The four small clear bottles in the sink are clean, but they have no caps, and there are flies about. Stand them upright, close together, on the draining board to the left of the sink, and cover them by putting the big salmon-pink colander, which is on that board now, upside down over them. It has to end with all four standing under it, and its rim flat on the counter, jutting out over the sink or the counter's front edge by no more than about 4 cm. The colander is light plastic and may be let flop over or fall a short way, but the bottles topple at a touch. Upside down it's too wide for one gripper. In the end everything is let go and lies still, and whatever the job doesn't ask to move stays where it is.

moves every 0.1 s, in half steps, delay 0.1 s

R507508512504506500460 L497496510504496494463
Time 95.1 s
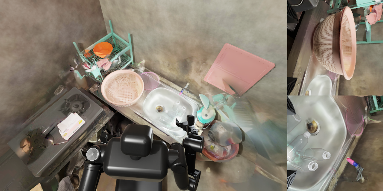C561 R580809370482559579598502520094e570797250 L439808353522528594597501477095e418759217

R514518521506512500460 L496490522507490485463
R521540543512522499464 L489480545512482469467e484546525
R532552562518532499478 L486472563517474457483e483564537
R531568570520536503494e447516516 L486466581514470445500
R535570576522536500500e460514523 L483460593509466433500
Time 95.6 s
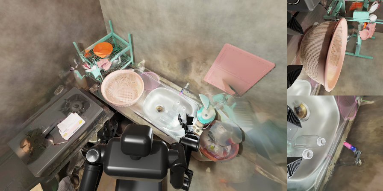C561 R587816381501548588600498500055e560800252 L436804363511515598597477493058e418769223

R530568560518530501500 L481454598497468428500e515590569
R520556551514524503500 L483452597487474427500e490588587
R515538535510518501500e504506522 L488452591471484436500
R510524525508512499500e525500510 L484454587460490441500
R503514510 L479452578451496453500e426580694
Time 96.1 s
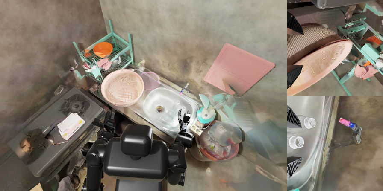C561 R595828394523535591597500476055e554803258 L431799385499533594562426527058e419791245

R496508504 L481462572437500460500e392550730
Re536494493 L484478557426506471500e387512747
Re547490489 L485482549418510478500e312420736
R500504498 L489484537429510487500e279340686
R496506498 L483498519438508498500e325316639
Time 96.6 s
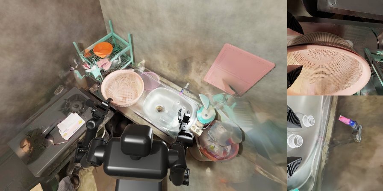C561 R595829396524533591597500475055e560802257 L430795398518577561542438567058e394794290

Re541490491 L484508505456506503500e414372580
Re555486490 L488502507476504504500
L498502502488502501500
Le492484507
Le494490500
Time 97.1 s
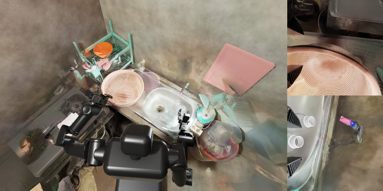C561 R595830395524534591597499475055e565800256 L428796399520591535545459580058e373769309

hold
hold
hold
hold
hold
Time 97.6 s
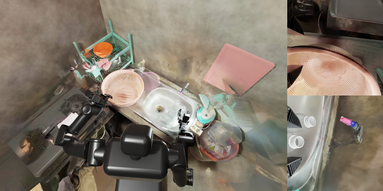C561 R595830395524534591597500475055e566800256 L428796399520592535545460580058e373768309

hold
hold
R503510510 L502512506
R506520522 L505526512
R509532537e531502538 L511544517e496490506
R511542547e536502550 L514556523e497488510
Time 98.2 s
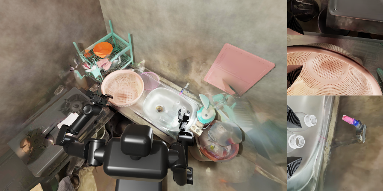C561 R595833398524534591597500475055e567801259 L429800401520591536545459580058e373769309

R511542543 L509554517
R507536538 L509544515
R504520524500498500460 L509526509500500500460
R501510514500498500460e519496515 L504514506500500500460e490478507
R500504506500500500460e518494505 L500506504500500500460e486474505
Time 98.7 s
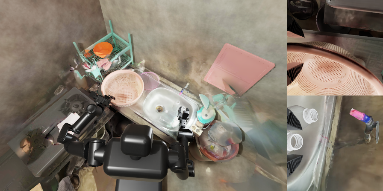C561 R598841407523534591597500475038e571801268 L432810405520591535545459580040e374769312

R500500504500500500472 L496500500500500502469
R498498502500500500473 L500500500500500500480
R498498502500500500473 L500498502502500500490
L500498502502500500489
L500498502500500500489
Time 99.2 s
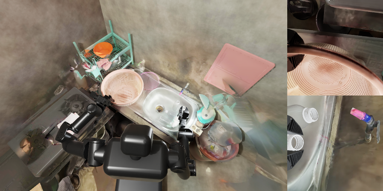C561 R598841407523534591597500475028e573801268 L431810405520592535545460580011e373766312

hold
hold
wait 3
R500496500 L500488502504502502490
R498490500 L500476506506504502490
R498486500 L503452512510510503490
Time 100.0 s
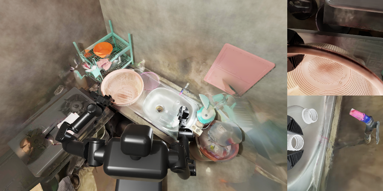C561 R597841407523534591597500475028e573800268 L431810405519591536546459579011e372765312

R500484498 L503434516514512505490e482462507
R502480498e520492495 L505428518519518511490e485456513
R502476500e522490494 L507432518519524519490
R492464501 L513436517520534527490
R488454501 L516434521522538532490
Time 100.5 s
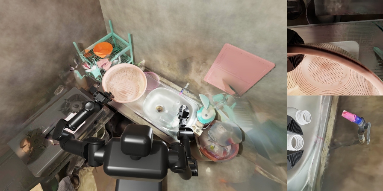C561 R597836407524534591597500475028e576799268 L433795408517588544563456564011e370758315

R492440503 L516432523522538532490
R494436502 L518432523520538533490e504462534
R492430501 L518434523522538532490e504458534
R490426503 L516432525523538534490
R484424503 L518438529522538532490
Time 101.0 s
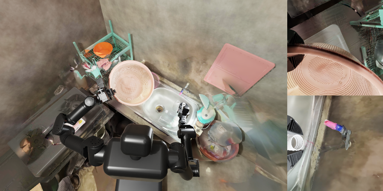C561 R593821408523535591597500475028e578798268 L437779413508582556592472527011e372751324

R480424505502498500490 L522442530522538532490
R468432504502496500490 L522448532522538532490e517462537
R462438505502494498490 L527452534520538533490e517458537
R444458504500490500490 L527454540524536532490
R432470503500488500490 L531458546526534532490
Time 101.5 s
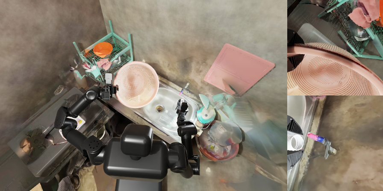C561 R585806408520535592598500479028e579798271 L444766421507572569599501488011e377744333

R420484502500484500490 L535466548526534532490
R414492502500484500490 L540470551526536530490
R410498502498482500490 L540478553526534530490
R408498503500482500490 L540482557528534530490
R408498503500482500490 L546484557528536532490
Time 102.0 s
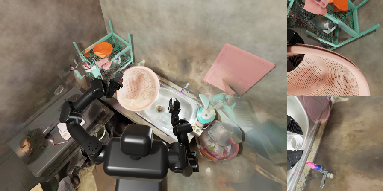C561 R564803409507536593600499492028e578799274 L453759435514555582585536462011e384741341

R406500501498482500490 L546484555526536532490
R406498503500484500490e479508522 L550486555526536532490
R404498503500484502490e477508522 L548486555528534532490
R400502501498480502490 L548490555528536532490
R402500501498480500490 L544492557529536534490
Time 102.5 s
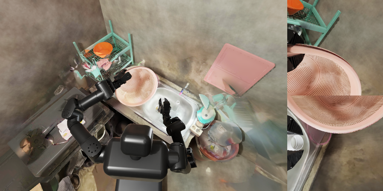C561 R540803410493536593600500508028e574801279 L466755450529540587554568451011e388737345

R402502505498482500490 L538492559529534534490
R400502507500482500490 L540490559526534532490
R401504511500482500490 L536490562526534532490
R399504515498480500490 L536490562528534532490e538500525
R399502521500480500490 L530490558526530530490e544504527
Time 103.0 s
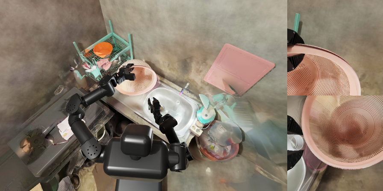C561 R514803411477537590597500525028e569801289 L479752465548529583513591460011e393733349

R402502525500480500490 L526494554522526527490
R400506529500480500490 L519496545518520521490
R402504535502482500490 L513490537515514515490
R403506539502480502490e481478570 L508492528511510511490
R403506543502480502490e483472573 L508492524509508507490
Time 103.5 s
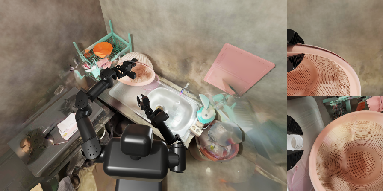C561 R488804419461536585591501541028e561800303 L486752475560527576487596476011e405733355

R409510547502482498490 L503492514506504504490
R405508543500480498490 L498492506
R413508540500482500490 L496494502
R421506542502484500490 L498494502
R432508533500486500490e478460556 L498494502
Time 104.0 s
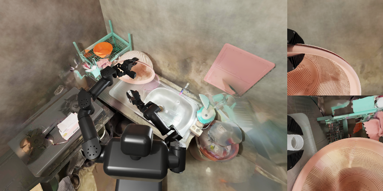C561 R465805429447534577582501557028e553792320 L487751477561527575483596479011e408732356

R444506528500490500490e486460553 L498494502
R466506525502492496490 L496496502
R471506514500494498490 L496496502
R486502507
R494502500e503492508
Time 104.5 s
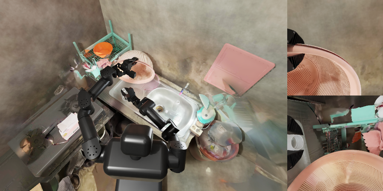C561 R453806435441534573578500563028e548785329 L486751477561526575484597480011e408732356

Re506494506
R504502504
R504502502
hold
hold
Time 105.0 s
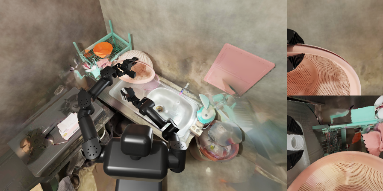C561 R453806435441534573578500563028e548784330 L486750477561526575484597480011e408732356

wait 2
R494504506 L495508486500506500490
R487506515 L490514475500512500490
R481510521 L481526465500518500490
R478516524e484472527 L481532459500522500490
R485522515e494472527 L480532471500514500490
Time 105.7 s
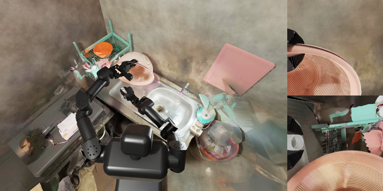C561 R450808438441534573578501563028e545783331 L485753471569525568482597483011e405733355

R493520511 L485528483498508500490
R498518506502500498522 L495526490
R498510502502500498522 L498524496
R496504498500498500520 L502518498
R496498498500500500509e505492508 L504508498
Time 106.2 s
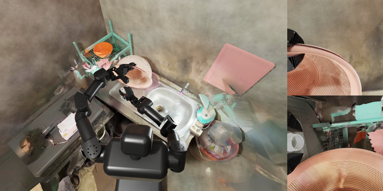C561 R449811440441534573578500563043e544779335 L482758468573525564481597483011e403735354

R498498500e505492508 L502508498
L502508498
L502508498
L502508498
L502508498
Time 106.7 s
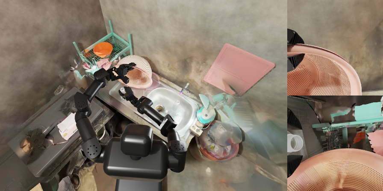C561 R449811440441534573578500563049e545779335 L482758468573525564481597484011e403735354

L502508498
L502506498
L502506498
L502506498
R509492489 L502498498
R518482477 L502490498
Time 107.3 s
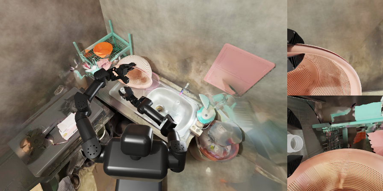C561 R449811440441534573578500563049e546779335 L482758468573525564481597483011e403735354

R543474461500500500505 L496484498502500498490
R565468451500502502505 L488478499506502496490
R593488461500508502500 L480480497509502491490
R608508470500512502500e591516457 L474484500511502489490
R621522477500514500500e589514450 L470490498511502487490
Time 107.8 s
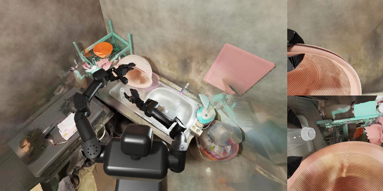C561 R466807431444534576581500559053e564783329 L480757467575521563484598487011e401736353

R621520477500514500500 L470490498511502487490
R623520477500514500500 L468490498511502487490
R625522477500514500500 L468490500511502487490
R623522477498514500500 L470488500511500487490
R623522477498516500500e557504430 L472488500511500487490
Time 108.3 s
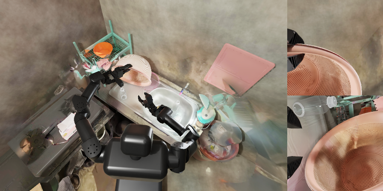C561 R498814426455535582588500548053e585784315 L474758465578507562494600496011e400740352

R623520479500516500500e551504426 L480496499509502489490
R623524477500514500500 L482506503506500494490
R627522479500514500500 L490506503
R625522477500516500500 L494504502
R625524477500516500500
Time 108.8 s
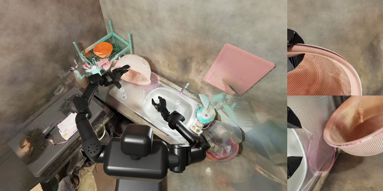C561 R531819421467535588593500536053e599781298 L470759465579499561500600501011e401742352

R623526477500514500500e532484440
R627526479500514500500e526486442
R629526477500516500500
R627526479500516498500
R623526479500514498500
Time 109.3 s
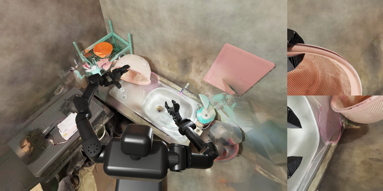C561 R562825415479534591597500523053e607776285 L470759465579499561501600501011e401743353

R603522481500512500500
R587518484500512500500e504496474
R559512490500508500500e501502480
R542508493
R518502497
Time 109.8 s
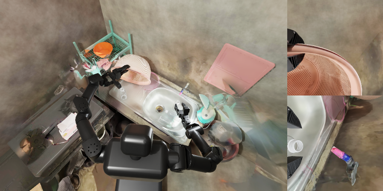C561 R584830411487534593599500514053e610773279 L470759465579499561501600501011e401743353

R508500499
hold
hold
R501508512
R500518522
R495536536
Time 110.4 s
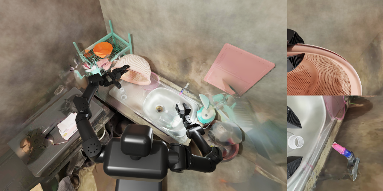C561 R586831413487534593599500513053e609774280 L470759465579499561501600501011e401743353

R491548547
R493542545
R497534536
R498522522500502500460
R497512512500500500460
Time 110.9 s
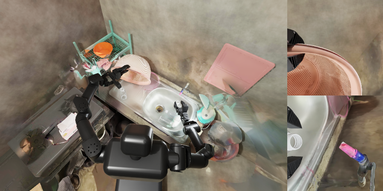C561 R585840422488534593599500513049e601783288 L470759465579499561501600501011e401743353

R498504506500500500460
R498502502500500500473
R496502500500500500473
R498502498500500500473
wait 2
R496482500
R496462500
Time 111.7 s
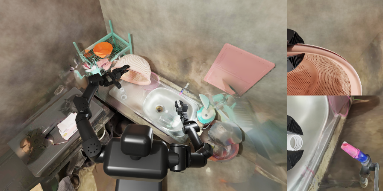C561 R584841423488534593599500513028e600783289 L470759465579499561501600501011e402743353

R474432496500496500490
R447416492500492500490
R405424487502486500490
R378440481502484500490
R364452476500482500490e490512497
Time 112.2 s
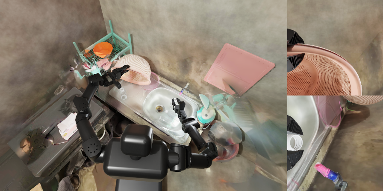C561 R571825421483535592598500518028e605778287 L470759465579499561501600501011e402743353

R366452476500482500490e482520501
R370446479500484502490
R370446479502484502490
R366446480502484502490
R366452478500482500490
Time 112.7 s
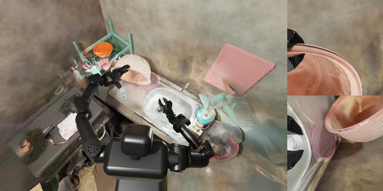C561 R537814415470535589595500532028e601782290 L470759465579499561501600501011e402743353

R365452494500482502490
R364456508500482502490e432540555
R368466532502482502490e417536568
R373472553502482502490
R391490578502482500490
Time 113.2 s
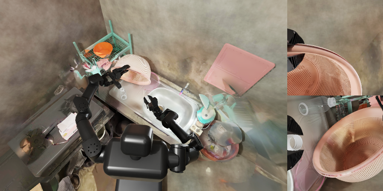C561 R503805417456535583588500547028e585789304 L470759465579499561501600501011e402743353

R398498591502484500490
R409506597500486500490
R409506597500486500490
R428508587500488498490
R439508573500490500490
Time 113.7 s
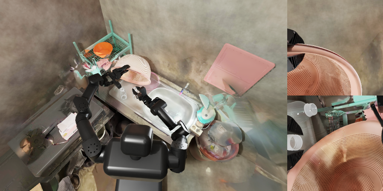C561 R477805440444534575580500560028e565785326 L470759465579499561501600501011e402743353

R462506551
R474506532500496498490
R489504517
R499500508
hold
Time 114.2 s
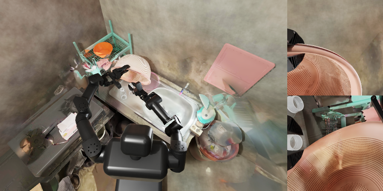C561 R469806450441534573578500563028e553779335 L470759465579499561501600501011e402743353

hold
hold
R490500503
R482504505
R474512506
R472520508
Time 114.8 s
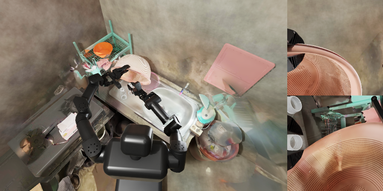C561 R466807450441534573577500563028e551778336 L470759465579499561501600501011e402743353

R478522506e483484513
R488522505e493484513
R500518504500500498522
R504512502498502500522
R500504500500500500520
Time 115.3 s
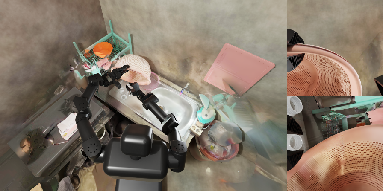C561 R463811452441534573577500563034e547776338 L470759465579499561501600501011e402743353

R500504500500500500509
hold
hold
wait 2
R511492487
R520482474
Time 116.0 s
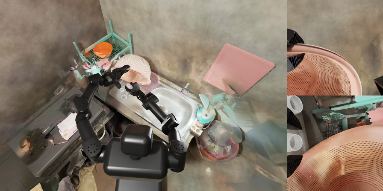C561 R463811451441534573577500563049e549776337 L470759465579499561501600501011e402743353

R545478461498500496500
R561478450493498492500
R585508454487496483500
R599538459480494473500
R612554462476494468500e570466501
